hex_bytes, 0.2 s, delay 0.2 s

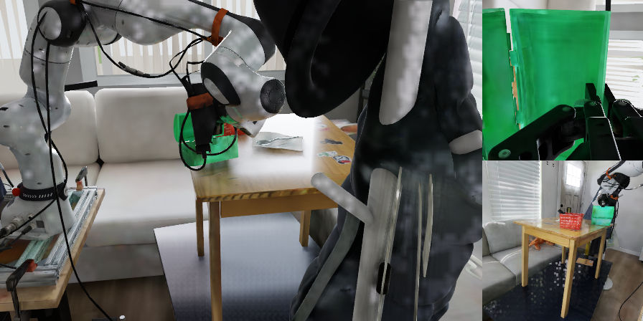R -107 341 1165, -51 33 79, -16 -94 30, 7. Camera 472, 0 38 92, 100 0 0

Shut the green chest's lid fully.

81E7E57B17427F27FEFFB
